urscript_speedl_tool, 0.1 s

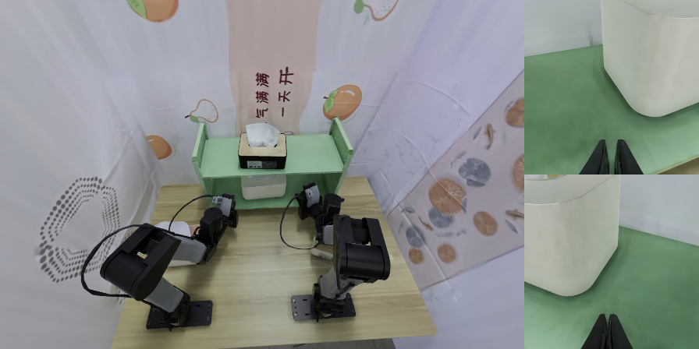R 138 732 502, -49 29 82, 86 1 51, 3. L -124 734 470, 27 30 91, 96 -1 -28, 7. Camera 834, -1 76 65, 100 1 0

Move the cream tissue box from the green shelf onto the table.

speedl(in_tool([-0.006, 0.006, 0.023, 0.06, 0.10, 0.01]), a=5) # right
rq_move(246) # right
speedl(in_tool([-0.011, 0.007, 0.029, -0.04, 0.07, 0.00]), a=5) # left
rq_move(237) # left
